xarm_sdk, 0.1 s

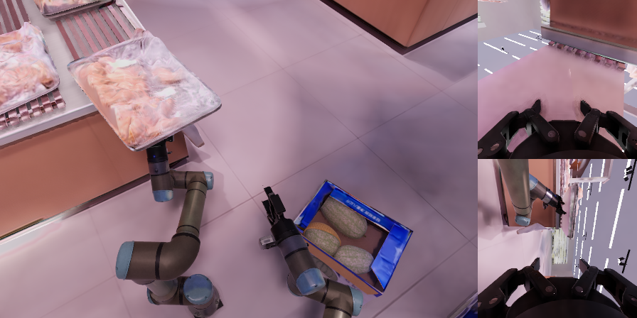R 319 326 667, 17 98 1, -1 0 100, 87. L 124 797 726, 27 66 70, -88 46 -10, 88. Camera -21 -76 1600, 30 50 -82, 85 -52 -1
right.set_servo_cartesian([318.7, 326.2, 666.9, 89.7, 0.5, 170.0])
right.set_gripper_position(848)
left.set_servo_cartesian([123.8, 797.5, 725.6, -8.2, 45.1, 56.5])
left.set_gripper_position(849)

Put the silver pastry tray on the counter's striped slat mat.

left.set_servo_cartesian([115.2, 833.3, 727.3, -8.3, 44.7, 56.4])
